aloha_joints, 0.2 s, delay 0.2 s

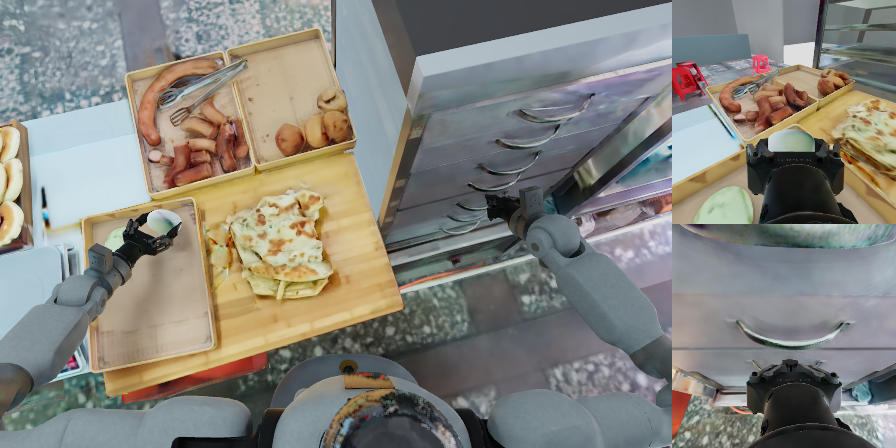R joints -36 19 -21 103 80 -36 15, 539 -346 93, 62 15 -77, 24 -97 0, 0. L joints 66 3 22 -87 -82 -21 20, 484 474 98, 79 -36 -50, -42 -91 0, 76. Camera 91 46 1241, 31 0 -95, -1 -100 0
[1.150, 0.054, 0.382, -1.526, -1.428, -0.369, 0.350, 0.74, -0.628, 0.336, -0.368, 1.797, 1.398, -0.624, 0.263, 0.00]

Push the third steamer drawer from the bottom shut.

[1.152, -0.046, 0.380, -1.444, -1.372, -0.369, 0.350, 0.74, -0.530, 0.317, -0.463, 1.807, 1.441, -0.604, 0.282, 0.00]
